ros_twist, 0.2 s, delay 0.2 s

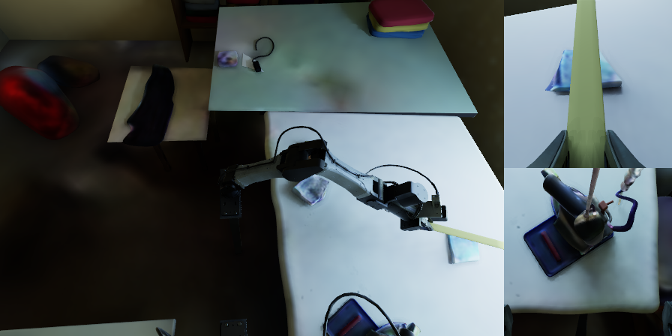R 274 -306 319, 49 2 -87, 2 -100 -1, 98. L 641 59 120, 83 -31 -45, -35 -94 0, 25. Camera 55 -208 967, 3 52 -85, 100 -6 0

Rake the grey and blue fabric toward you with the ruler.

right_twist: {linear: {x: 0.000, y: 0.000, z: 0.000}, angular: {x: 0.00, y: 0.00, z: 0.00}}
right_gripper: {position: 0.098}
left_twist: {linear: {x: 0.019, y: -0.007, z: -0.017}, angular: {x: 0.04, y: 0.10, z: -0.01}}
left_gripper: {position: 0.000}
